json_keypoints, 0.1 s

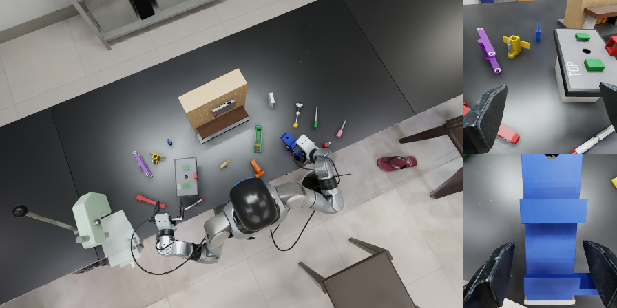R 150 -301 40, 52 22 -83, 38 -92 0, 62. L 161 282 111, 89 -36 -29, -36 -93 5, 82. Camera 17 69 1189, 20 -8 -98, -41 -91 -1
{"right": {"points": [88.1, -327.0, 139.6, 134.5, -262.9, 40.5, 165.9, -338.8, 40.1]}, "left": {"points": [54.3, 325.3, 145.5, 142.5, 234.7, 113.4, 179.3, 330.0, 108.6]}}

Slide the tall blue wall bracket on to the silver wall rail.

{"right": {"points": [89.5, -326.0, 134.1, 136.3, -262.0, 35.3, 167.9, -337.1, 35.2]}}
